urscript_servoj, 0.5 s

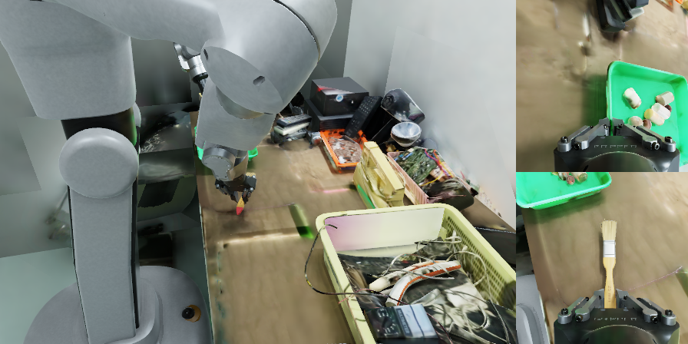R joints 6 48 -103 114 69 -18 20, 289 -46 30, 20 46 -86, 92 -40 0, 17. L joints 43 -4 48 -92 -100 24 24, 300 338 42, 22 -57 -79, -5 -82 57, 5. Camera 152 -798 600, 20 82 -54, 97 -23 0
servoj([0.1089, 0.8294, -1.7928, 1.9857, 1.2093, -0.3069, 0.3419]) # right
rq_move(212) # right
servoj([0.7543, -0.0785, 0.8436, -1.6128, -1.7477, 0.4161, 0.4117]) # left
rq_move(242) # left

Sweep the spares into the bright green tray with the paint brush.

servoj([0.0693, 0.8531, -1.7869, 1.9358, 1.1947, -0.2973, 0.3396]) # right
rq_move(255) # right
servoj([0.8570, -0.1533, 0.7311, -1.5337, -1.7163, 0.4292, 0.4169]) # left
rq_move(255) # left
